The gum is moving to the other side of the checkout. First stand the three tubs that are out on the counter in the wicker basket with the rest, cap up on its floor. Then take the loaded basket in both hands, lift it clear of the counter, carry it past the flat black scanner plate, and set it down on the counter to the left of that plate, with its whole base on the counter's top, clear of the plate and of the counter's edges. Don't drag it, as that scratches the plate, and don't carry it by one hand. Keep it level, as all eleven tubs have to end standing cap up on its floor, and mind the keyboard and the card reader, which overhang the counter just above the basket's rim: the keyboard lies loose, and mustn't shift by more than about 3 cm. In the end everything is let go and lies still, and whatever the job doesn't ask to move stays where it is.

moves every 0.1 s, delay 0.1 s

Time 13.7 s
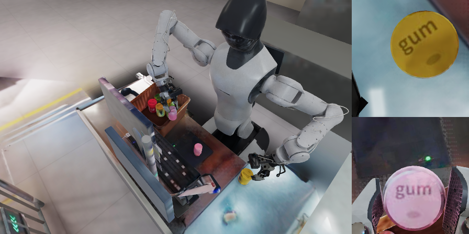C550 R493709430535571439413501451046e484637542 L593744355446584497498502600080e687693408

R472498525e504532527 L500508503
R482497514e503525518 L500504501
R484500512497499500490 L500504501501501499500e501495494
R481506519499497500490 L500506501e501494493
R477508520 L501507502501501498500
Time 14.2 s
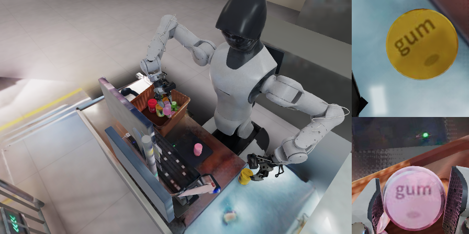C550 R484710440538571441415500447046e486647550 L593746356447585498500502600080e688693406

R484504513499500500490 L501506502
R492508505 L501505501
R496513501 L500504501500500499500
R499514501 L500503501
R499511501499499499490 L500503501501501499500
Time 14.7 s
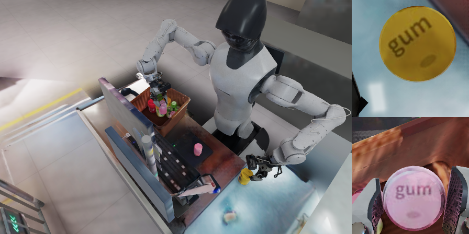C550 R478715445538571441416500446046e487655553 L593749357449586499500501600080e688692405

R499509501 L500502501
R499507500 L500502500
R500505499e499498498
R499505499e499495498 L500502500
R498505501
